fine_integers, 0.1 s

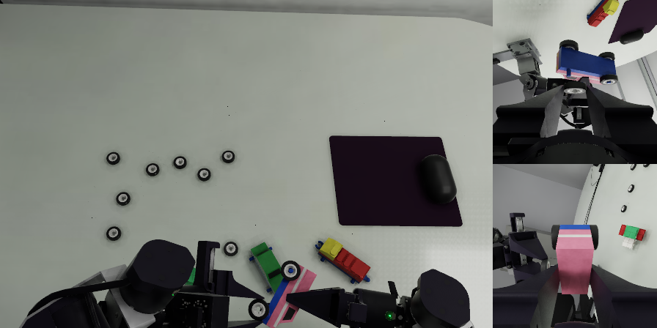R 160 -52 210, 14 99 -9, 24 -12 -96, 31. L 134 6 250, 14 -79 -59, 97 -1 25, 27. Camera 23 16 885, 46 2 -89, 5 -100 1
15957,-5178,20981,-16656,-1026,-3005,3108,13392,565,25034,17122,14860,-5884,2714

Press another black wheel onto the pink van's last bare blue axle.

15960,-5177,20989,-16641,-1042,-3025,1659,13009,-137,24356,17249,15070,-5913,1400
